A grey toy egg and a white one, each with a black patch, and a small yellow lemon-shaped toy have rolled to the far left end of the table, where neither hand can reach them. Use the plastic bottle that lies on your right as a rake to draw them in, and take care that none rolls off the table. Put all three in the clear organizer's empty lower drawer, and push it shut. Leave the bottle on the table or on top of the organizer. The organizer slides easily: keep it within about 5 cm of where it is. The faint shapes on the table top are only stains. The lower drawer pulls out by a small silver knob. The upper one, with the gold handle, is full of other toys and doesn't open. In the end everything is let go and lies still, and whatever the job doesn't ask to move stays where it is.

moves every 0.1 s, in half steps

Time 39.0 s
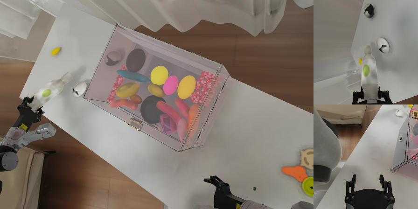C567 R463686208423563510513499599068e570602163 L307684284492558581509581443036e326605165

L474500511500494500490e502510508
L450500521502484499490e508524516
L433502530504476499490e513536526
L423504537503472497490e518544537
L421506545504470493490e521548550
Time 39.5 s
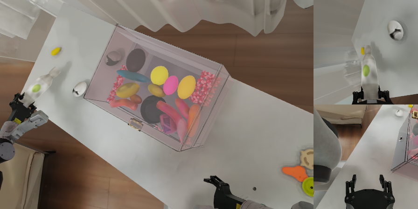C567 R463686208423563510513499599068e570602163 L292686290478558579520582446036e329612171

L426508550505466488490e524548562
L440512555504466484490e527544573
L458514561503470481490e529538581
L476514566503472479490e531530589
L491510570503476479490e531520589
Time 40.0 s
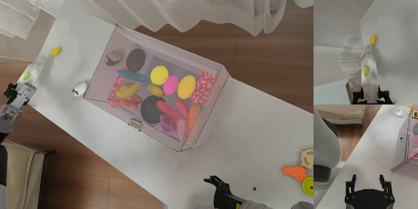C567 R463686208423563510513499599068e570602163 L280690302467561571546577456036e335622189

L506506571503480479490e529510588
L515500566501484481490e527502580
L519496559502488483490e523496566
L518494547501492487490e517494551
L514496529500496492490e510494532
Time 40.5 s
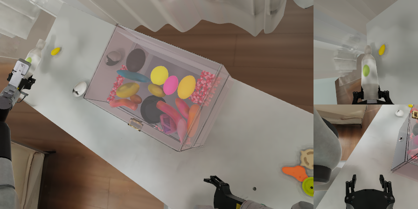C567 R463686208423563510513499599068e570602163 L283691316468566568562569462036e341622205

L506496515e504498514
L501498504
hold
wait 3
L499512498
L499524498502502499490
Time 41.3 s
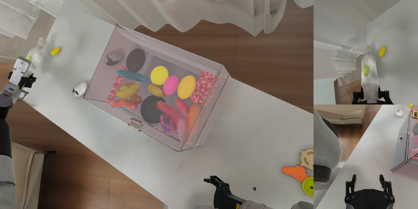C567 R463686208423563510513499599068e570602163 L284692316469566568562569462036e342622207

L499530498
L498530501
L501518502
L502516501
L502522501
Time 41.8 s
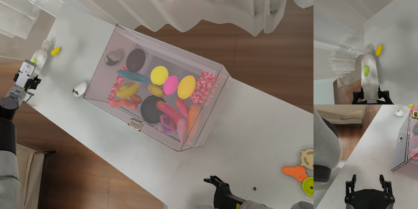C567 R463686208423563510513499599068e570602163 L284698316469566569562569462036e344622211

L506526500
L516512500500510500490
L526502497500518500490
L525500493500520500490
L519502493500514500490
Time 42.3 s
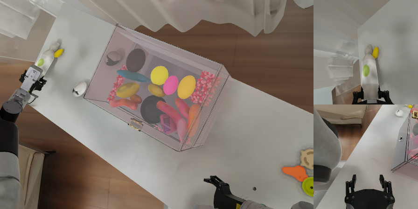C567 R463686208423563510513499599068e570602163 L289701316477566572558568456036e344622210

L512500497499520502490
L515500500501530502490
L513498493500518500490
L515498488
L522500482498504501490
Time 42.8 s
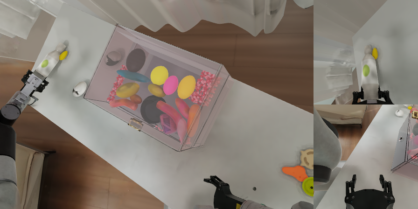C567 R463686208423563510513499599068e570602163 L294701314487566574551568448036e342622207

L513502486
L511502487
L519500487500502500490
L524502481
L513500488
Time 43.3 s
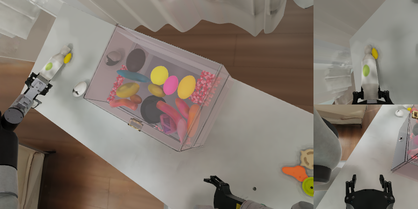C567 R463686208423563510513499599068e570602163 L298701312489566574550568447036e340624200

L513500488501502502490
L519500487501504502490
L522502482
L522500482500502500490
L522500482500504500490
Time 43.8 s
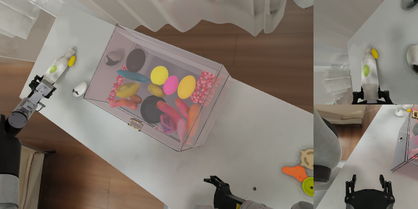C567 R463686208423563510513499599068e570602163 L304701308491566575548568445036e339626192

L522500482
L520500482
L522500482500504500490
L524500481
L522500482500504500490
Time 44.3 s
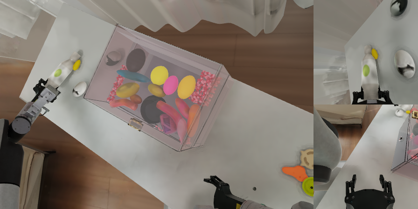C567 R463686208423563510513499599068e570602163 L310701303493566575547568444036e339626186

L522500482
L520500482501502502490
L522500482502504501490
L522500482
L522502482500504500490
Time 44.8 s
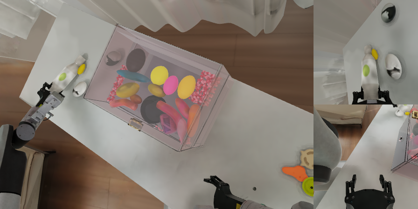C567 R463686208423563510513499599068e570602163 L315701300494566575545569443036e338626180

L514500490
L498486501
L487470507
L489448507
L495436503
